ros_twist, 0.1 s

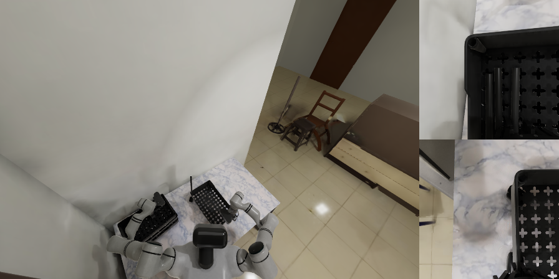R 304 -180 96, 0 0 -100, 81 59 0, 7. L 305 400 131, 18 17 -97, -72 -65 -25, 23. Camera -114 7 1340, 70 -1 -71, 1 -100 3

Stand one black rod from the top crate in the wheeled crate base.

right_twist: {linear: {x: 0.000, y: 0.000, z: 0.000}, angular: {x: 0.00, y: 0.00, z: 0.00}}
right_gripper: {position: 0.000}
left_twist: {linear: {x: 0.002, y: 0.002, z: 0.018}, angular: {x: -0.18, y: 0.16, z: -0.02}}
left_gripper: {position: 0.023}
